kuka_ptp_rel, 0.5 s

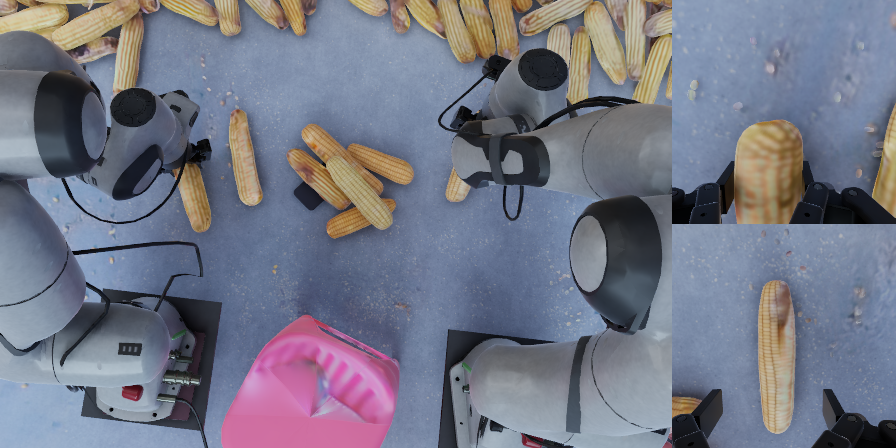R joints -8 15 15 -146 -11 161 30, 442 -261 133, -1 0 -100, -25 -97 0, 84. L joints 4 29 4 -156 32 183 -50, 348 331 35, -2 0 -100, 40 -92 -1, 53. Camera 71 -16 1304, 15 2 -99, 11 -99 0

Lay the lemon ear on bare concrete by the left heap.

R: GRIP(84.2)
L: PTP_REL {A1 -0.15, A2 0.09, A3 0.01, A4 0.04, A5 -0.64, A6 0.11, A7 0.48}
L: GRIP(13.7)
